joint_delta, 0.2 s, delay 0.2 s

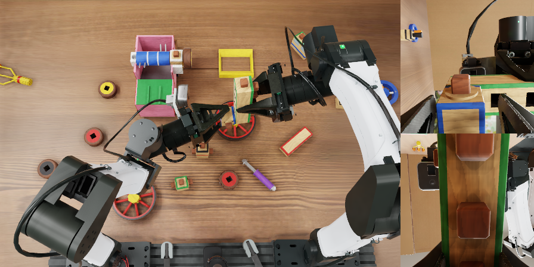R joints 6 100 86 -78 -72 88, 298 -61 275, -10 94 -31, -99 -10 2, 31. L joints -28 98 27 77 41 -95, 297 -28 209, 36 -93 7, 0 7 100, 52. Camera 20 23 905, 32 0 -95, -2 -100 -1

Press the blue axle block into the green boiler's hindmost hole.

R500500500498500500469 L560464445515561496501
